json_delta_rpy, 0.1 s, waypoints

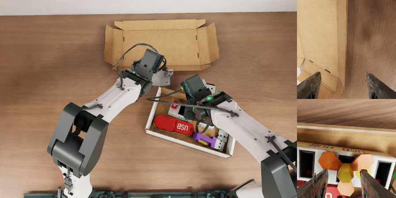R 289 -137 58, 24 -8 -97, -27 -96 1, 41. L 442 56 71, 57 1 -82, -82 0 -57, 60. Camera 33 30 886, 35 1 -94, -1 -100 -1

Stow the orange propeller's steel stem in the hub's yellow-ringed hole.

{"right": {"position": {"x": -0.1, "y": 0.3, "z": -0.1}, "rotation": {"roll": 0.0, "pitch": 0.8, "yaw": 0.1}, "grip": 0.42}, "left": {"position": {"x": -0.3, "y": -0.5, "z": 0.0}, "rotation": {"roll": 0.0, "pitch": -0.1, "yaw": 0.7}}}
